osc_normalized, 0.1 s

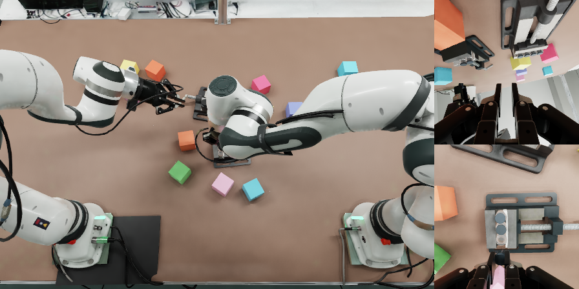R 263 19 128, -6 1 -100, 10 -99 -1, 15. L 410 168 176, 1 -79 -61, 97 -15 21, 16. Camera -85 24 1035, 36 1 -93, 0 -100 -1

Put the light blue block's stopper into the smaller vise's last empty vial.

[-0.006, -0.001, -0.030, 0.000, 0.000, 0.000, 0.66, -0.006, -0.004, -0.006, 0.033, -0.003, -0.008, 0.86]
